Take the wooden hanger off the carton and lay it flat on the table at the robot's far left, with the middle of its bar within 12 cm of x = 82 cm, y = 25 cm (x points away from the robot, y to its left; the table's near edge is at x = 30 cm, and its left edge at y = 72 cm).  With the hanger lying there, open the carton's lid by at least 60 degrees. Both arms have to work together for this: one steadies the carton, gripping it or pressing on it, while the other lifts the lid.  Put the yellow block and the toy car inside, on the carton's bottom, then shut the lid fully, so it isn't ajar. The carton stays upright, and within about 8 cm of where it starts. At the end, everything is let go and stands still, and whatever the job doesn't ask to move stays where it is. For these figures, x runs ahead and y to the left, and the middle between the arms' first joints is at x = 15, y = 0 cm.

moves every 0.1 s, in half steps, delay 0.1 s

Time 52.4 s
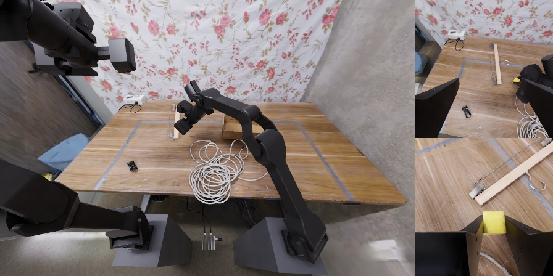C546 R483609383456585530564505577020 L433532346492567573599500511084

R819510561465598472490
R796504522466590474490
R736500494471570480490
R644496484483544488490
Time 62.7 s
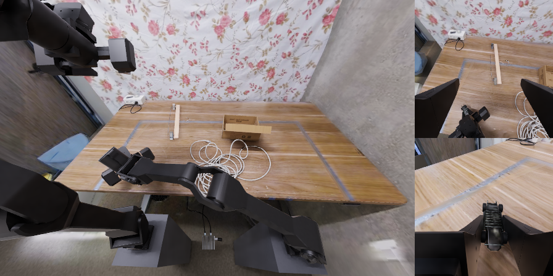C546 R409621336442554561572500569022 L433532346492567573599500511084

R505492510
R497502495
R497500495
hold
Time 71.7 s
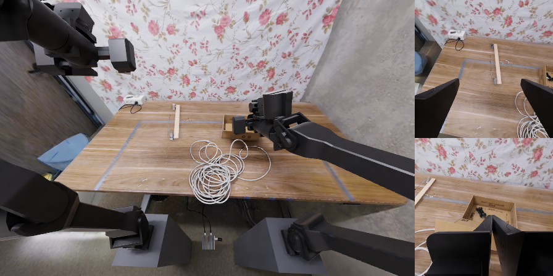C546 R542580353494542591600495509000 L433532346492567573599500511084

R519510462512506508500
R514510471510506508500
R509508480506504506500
R506504487505502504500
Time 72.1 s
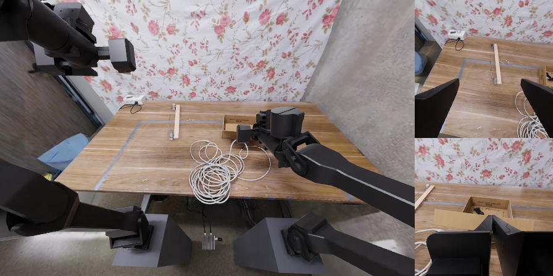C546 R545582347496535593600499504000 L433532346492567573599500511084

R504502495
hold
hold
hold
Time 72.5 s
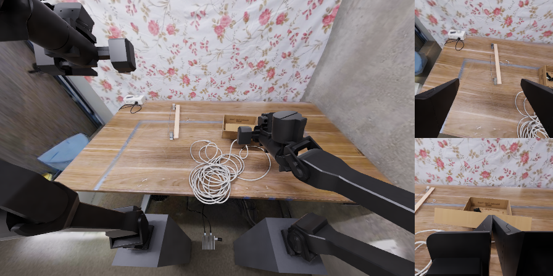C546 R546582346496534594600500504000 L433532346492567573599500511084

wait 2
R499508502
R496532505
R495560509
R496578505
R501580498
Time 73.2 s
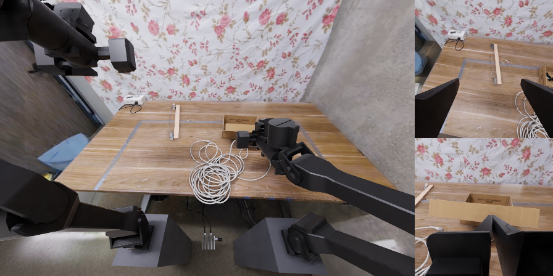C546 R545594347496534594600500504000 L433532346492567573599500511084

R503566492
R502540494
R503518499
R502504501
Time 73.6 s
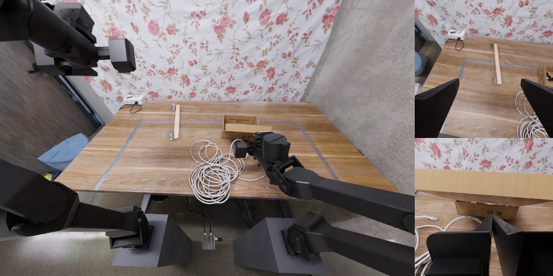C546 R546602346496534594600500504000 L433532346492567573599500511084

hold
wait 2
R501498511500502500500
R501498523
R503498530500504500500
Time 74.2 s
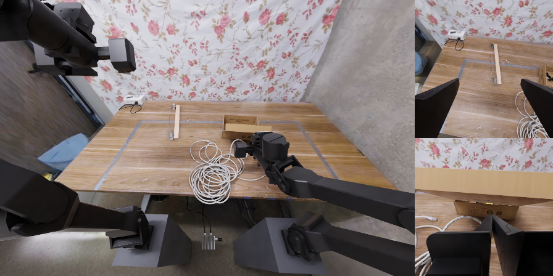C546 R546602348498534594600500503000 L433532346492567573599500511084

R504500531500506500500
R503500528500506500500
R503500524
R504478531500504500500
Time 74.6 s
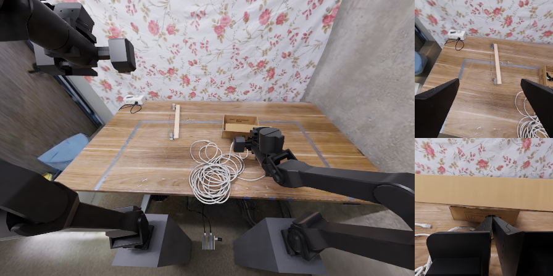C546 R547602353500534594600500500000 L433532346492567573599500511084

R506458538500506500500
R505452548500508500500
R506456552500508500500
R505472544498506499500
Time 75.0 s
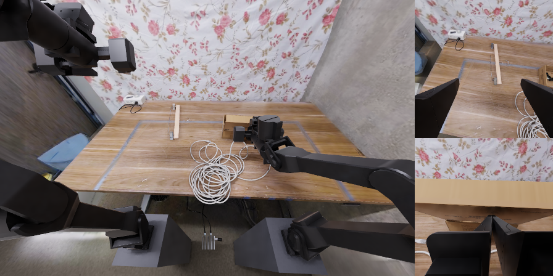C546 R548594362504535594600500495000 L433532346492567573599500511084

R504484531494504500500
R504490527494504500500
R503488528494504500500
R503490522496504501500
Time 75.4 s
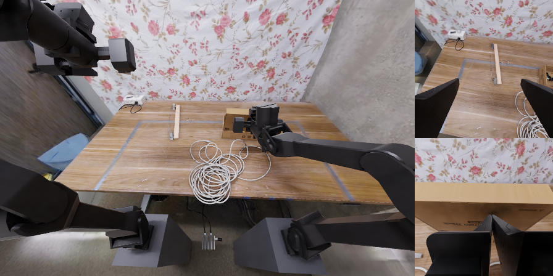C546 R548591369507538592600500492000 L433532346492567573599500511084

R503492524496504501500
R504496527494504500500
R503494528494502500500
R503494528494502500500
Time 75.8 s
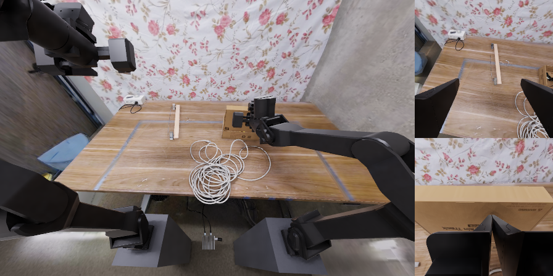C546 R549590374510542590599499490000 L433532346492567573599500511084

R504496525
R504500525496500501500
R502502526493500502500
R504502531493500502500
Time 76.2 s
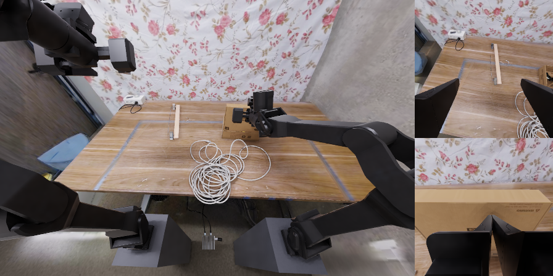C546 R550590380510546588599500489000 L433532346492567573599500511084

R503502530494500500500
R503504524
R503504522496500501500
R502508526494500500500
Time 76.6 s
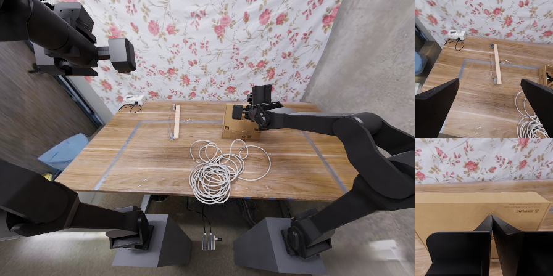C546 R550591385509549587599500489000 L433532346492567573599500511084

R503510528494500500500
R503510528494500500500
R503508522
R503510522496500501500
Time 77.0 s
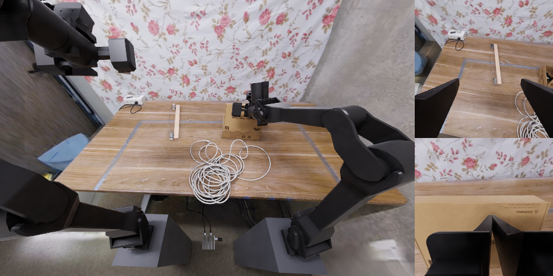C546 R551592390509552585599500489000 L433532346492567573599500511084

R503514524493500502500
R502514526493500502500
R502516526494500500500
R504514520
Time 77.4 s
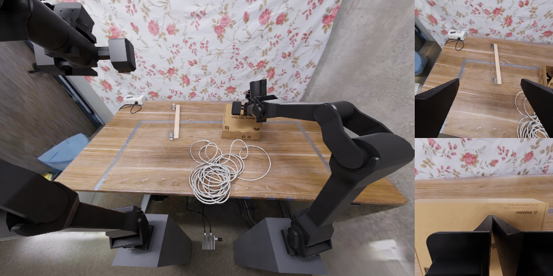C546 R551596394509556582599500489000 L433532346492567573599500511084

R503514518496500501500
R502520520
R501520522496500501500
R503524522
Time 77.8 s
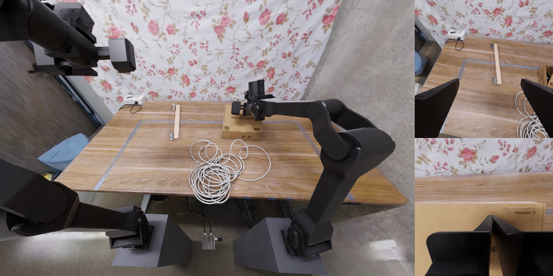C546 R552599398509558581599500489000 L433532346492567573599500511084

R503514518
R502520513
R501522515
R501526515
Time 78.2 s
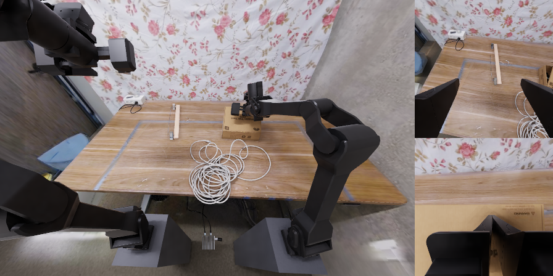C546 R552603401509559581599500489000 L433532346492567573599500511084

R503526518
R502520513
R501520511
R501524509
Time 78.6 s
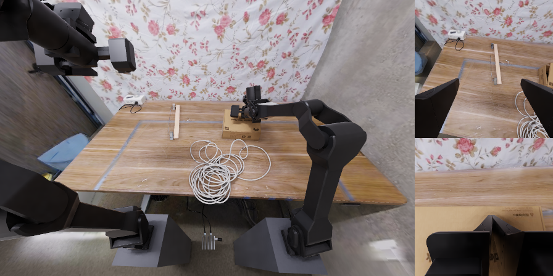C546 R552607403509559580599500489000 L433532346492567573599500511084

R503528511
R502522507
R500522506
R500526506
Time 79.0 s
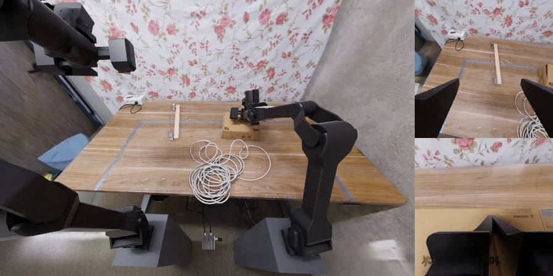C546 R553613405509558581599500489000 L433532346492567573599500511084

R501524504
R502520501
R500518500
R500520500
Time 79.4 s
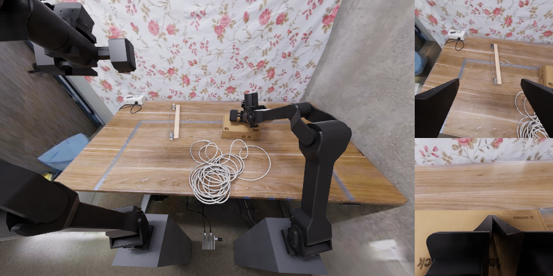C546 R553616405509558581599500489000 L433532346492567573599500511084

R499520502
R500518500
R501514498
R513476475496500499514
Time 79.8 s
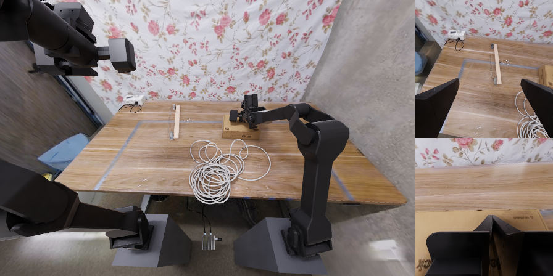C546 R552616406509556582599501489000 L433532346492567573599500511084

R522436453496500499510
R529410444498500499540
R528402446500500500540
R525406445498500499540
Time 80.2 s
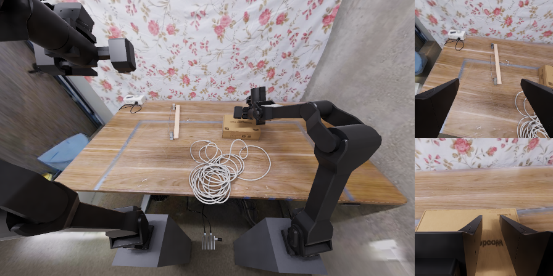C546 R557601397509559581599500489045 L433532346492567573599500511084

R525404445498500499540
R515442467500498500524
R506480489500498500510
R500504500
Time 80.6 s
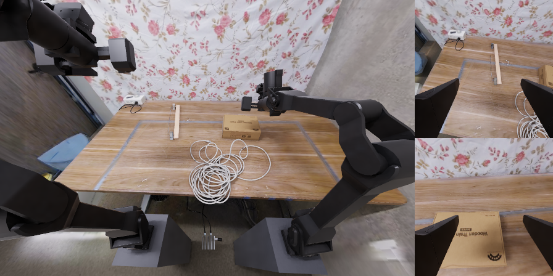C546 R561589390509559580599500489086 L433532346492567573599500511084

hold
hold
hold
hold
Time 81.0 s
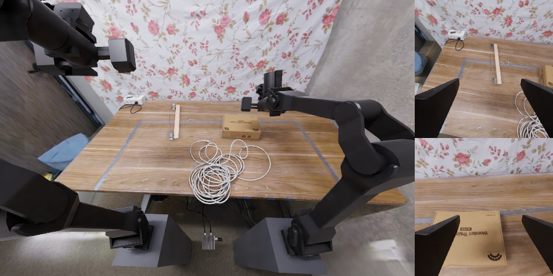C546 R560589390509559580599500489085 L433532346492567573599500511084

hold
hold
hold
hold
